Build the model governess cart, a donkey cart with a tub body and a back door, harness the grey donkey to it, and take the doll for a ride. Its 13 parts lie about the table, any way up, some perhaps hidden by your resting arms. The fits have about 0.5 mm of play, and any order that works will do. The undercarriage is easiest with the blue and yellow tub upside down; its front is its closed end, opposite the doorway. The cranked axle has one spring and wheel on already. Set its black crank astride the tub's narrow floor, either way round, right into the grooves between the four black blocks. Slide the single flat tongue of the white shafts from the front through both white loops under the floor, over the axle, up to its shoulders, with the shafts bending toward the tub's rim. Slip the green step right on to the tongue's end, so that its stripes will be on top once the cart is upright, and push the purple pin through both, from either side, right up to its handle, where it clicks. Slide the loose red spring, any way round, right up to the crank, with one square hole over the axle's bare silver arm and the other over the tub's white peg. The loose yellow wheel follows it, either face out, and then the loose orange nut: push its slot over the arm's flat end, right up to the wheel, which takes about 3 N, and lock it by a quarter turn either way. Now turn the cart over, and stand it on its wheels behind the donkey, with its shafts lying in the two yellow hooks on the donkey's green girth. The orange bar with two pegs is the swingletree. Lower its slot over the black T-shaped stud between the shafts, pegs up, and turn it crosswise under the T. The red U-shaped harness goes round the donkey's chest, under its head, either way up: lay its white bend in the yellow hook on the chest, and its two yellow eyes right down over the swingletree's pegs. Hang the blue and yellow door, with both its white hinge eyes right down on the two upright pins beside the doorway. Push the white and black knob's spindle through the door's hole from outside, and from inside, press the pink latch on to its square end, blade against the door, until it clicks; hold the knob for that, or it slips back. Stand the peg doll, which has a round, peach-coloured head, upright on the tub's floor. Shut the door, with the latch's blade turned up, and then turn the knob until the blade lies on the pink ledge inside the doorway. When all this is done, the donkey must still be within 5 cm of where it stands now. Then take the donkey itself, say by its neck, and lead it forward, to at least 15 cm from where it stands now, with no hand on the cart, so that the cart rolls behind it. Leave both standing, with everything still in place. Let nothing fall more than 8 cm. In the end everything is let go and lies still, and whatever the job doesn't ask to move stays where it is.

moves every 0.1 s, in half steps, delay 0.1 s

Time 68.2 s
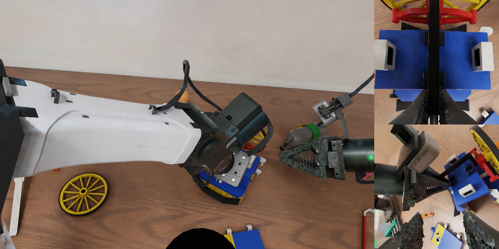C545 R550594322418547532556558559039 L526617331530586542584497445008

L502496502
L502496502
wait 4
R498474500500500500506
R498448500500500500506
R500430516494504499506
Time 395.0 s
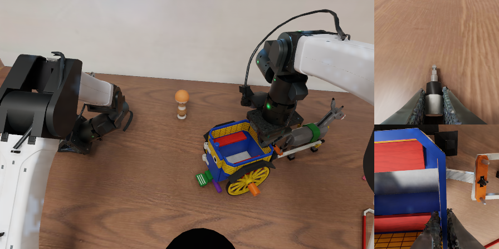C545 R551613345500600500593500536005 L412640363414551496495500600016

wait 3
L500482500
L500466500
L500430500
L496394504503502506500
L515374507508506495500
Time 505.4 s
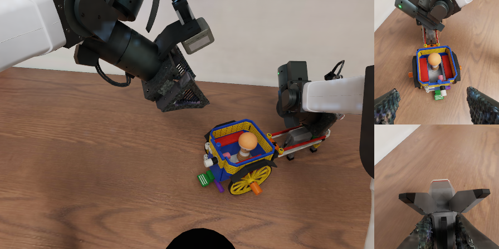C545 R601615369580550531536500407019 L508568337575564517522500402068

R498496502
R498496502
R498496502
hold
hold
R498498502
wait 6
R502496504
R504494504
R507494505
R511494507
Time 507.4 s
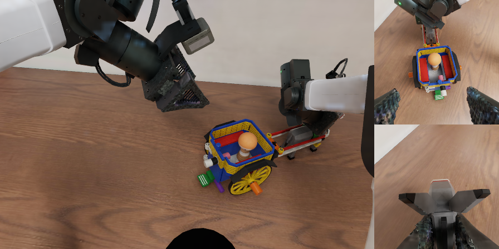C545 R602615369579552532538500407019 L508568337575564517522500402068

R550492515503504494490
R558492516503506494490
R566492516501506494490
R568492517501506494490
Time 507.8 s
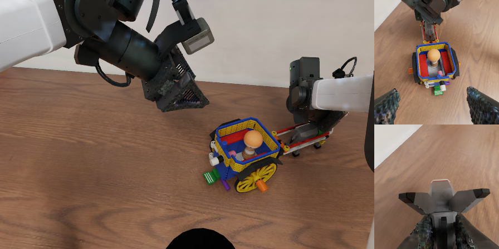C545 R607615372578553534539502408019 L508568337575564517522500402068

R572492519501506494490
R574490521501506494490
R576490520501506494490
R577490522501504492490
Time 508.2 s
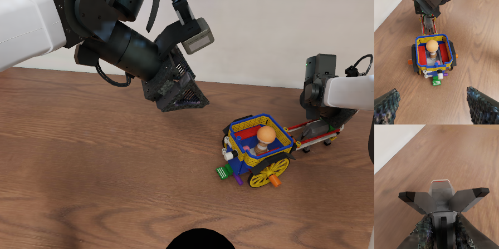C545 R616615376578553533538502408019 L508568337575564517522500402068

R577490522501504492490
R577490522499504494490
R572490519499504494490
R570490517499504494490
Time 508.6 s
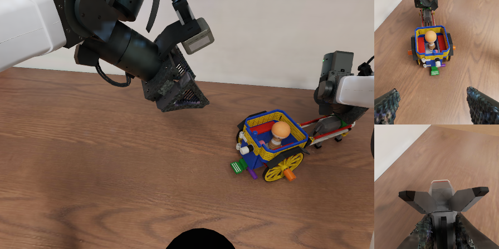C545 R627615380578553533538502408019 L508568337575564517522500402068

R564490514499504494490
R558488514501504494490
R543488508501506494490
R539488506502506496490
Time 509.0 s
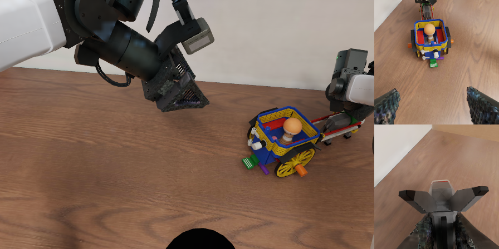C545 R634615383578553533539501408019 L508568337575564517522500402068

R537488504502506496490
R537488504502506496490
R536488502501506494490
R536488502503506494490
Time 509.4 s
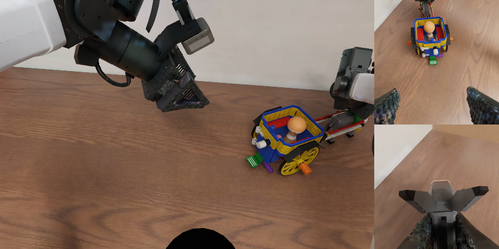C545 R637615384578553533539501408019 L508568337575564517522500402068

R534488501503506494490
R532490499503506494490
R532490499503508494490
R530490499503508494490
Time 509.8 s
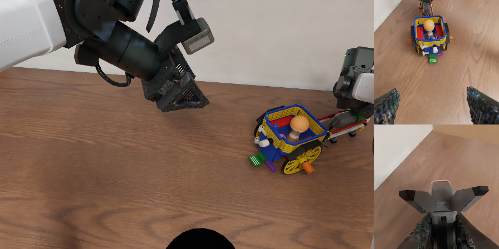C545 R639615385578553534539501408019 L508568337575564517522500402068

R530492499503508494490
R526492497501508494490
R524492496501508494490
R521490494502508496490
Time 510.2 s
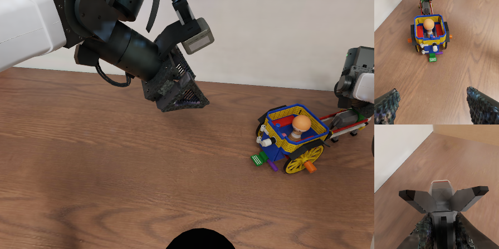C545 R641615386578553534539501408019 L508568337575564517522500402068

R521492494502508496490
R521490494502508496490
R519492492504508496490
R515492492502506496490
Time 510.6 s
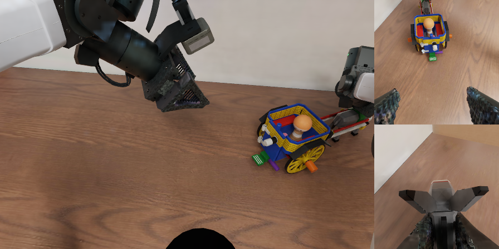C545 R642615386578553533539501408019 L508568337575564517522500402068

R509492493502506496490
R506492495
R502492500
R500492500
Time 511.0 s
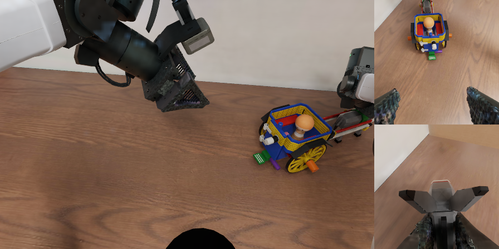C545 R643615385579552532537500407019 L508568337575564517522500402068

R500494502
R498494502
R498494502
R498494502
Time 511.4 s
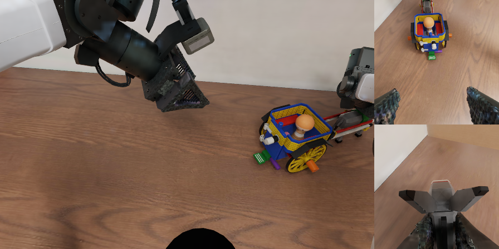C545 R644615385580551531536500407019 L508568337575564517522500402068

R498496502
R498498502
R498500500
R500502498
R500504498498500502514
R498506496498500502505
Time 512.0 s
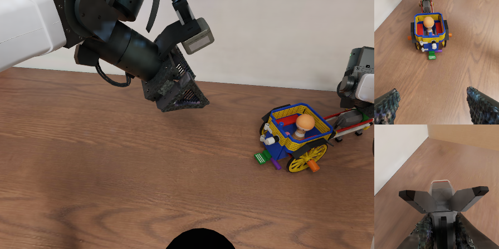C545 R644614385580550532536501407020 L508568337575564517522500402068

R498506496
R495518494494498505500
R493520495494496505518
R494520497494496505518
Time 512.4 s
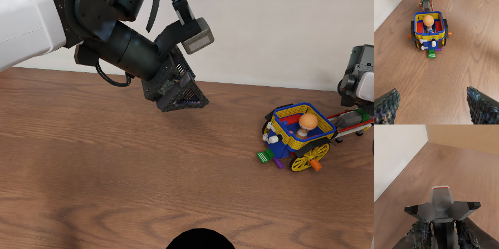C545 R644612385582549531534502406028 L508568337575564517522500402068

R494520497494496505509
R494520497494496505500
R494518497494496505500
R494516497496498504500
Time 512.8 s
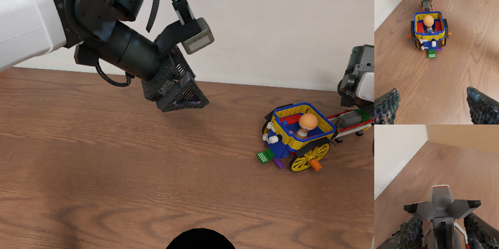C545 R644613385581549531535502406041 L508568337575564517522500402068

R496514496
R498508498
R486498497
R473488495500498500500
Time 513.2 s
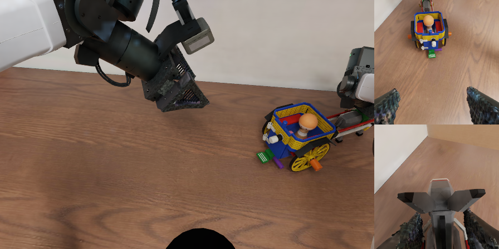C545 R644615385580551531536501407041 L508568337575564517522500402068

R452470487
R440442484
R439402488506500497507
R449378493510502495507
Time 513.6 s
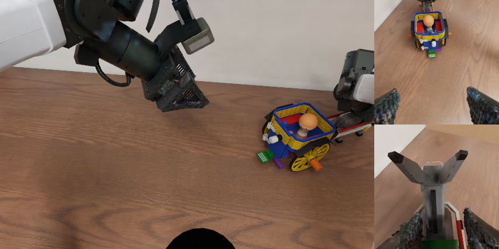C545 R638615381578555530537498407043 L508568337575564517522500402068

R469360493511504493510
R480346496515506490507
R482332502517506490506
R478326504517504490500
